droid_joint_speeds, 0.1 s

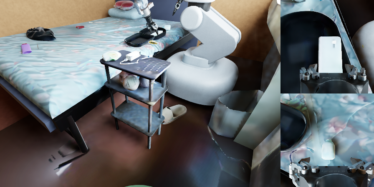R joints -78 -14 5 119 87 -20 7, 350 -360 149, 37 17 -91, 41 -91 0, 103. L joints 157 69 -80 -84 -55 13 30, 357 -38 36, -21 -42 -88, -96 26 10, 75. Camera -347 1148 407, 47 -63 -61, -81 -59 -2

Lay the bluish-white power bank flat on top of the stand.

[0.00, 0.00, 0.00, 0.00, 0.00, 0.00, 0.00, 0.00, 0.00, -0.01, 0.01, -0.03, -0.05, 0.03, -0.07, 0.36]
